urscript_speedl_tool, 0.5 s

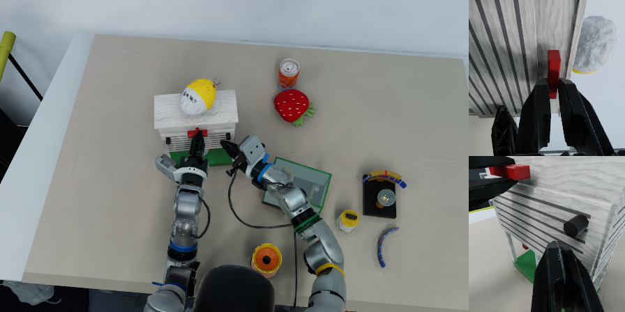R -19 894 466, -75 11 65, 66 1 75, 0. L -76 837 456, 13 1 99, 0 -100 1, 9. Camera 1058, 1 90 44, 100 -1 0

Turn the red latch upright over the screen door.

speedl(in_tool([0.000, 0.000, 0.000, 0.00, 0.00, 0.00]), a=5) # right
rq_move(255) # right
speedl(in_tool([0.001, 0.000, -0.001, 0.22, 0.01, 1.00]), a=5) # left
rq_move(234) # left
